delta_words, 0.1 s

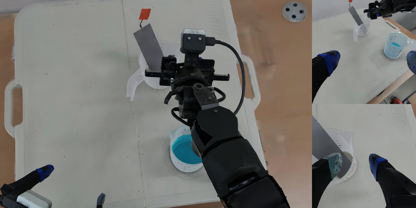R 58 816 428, -6 63 77, 100 10 -1, 37. L -130 687 138, 47 28 84, 88 -6 -47, 93. Camera 913, 0 93 37, 100 0 0

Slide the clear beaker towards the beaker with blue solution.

R left 1 down 6 away 2 tipaway 0 close 1
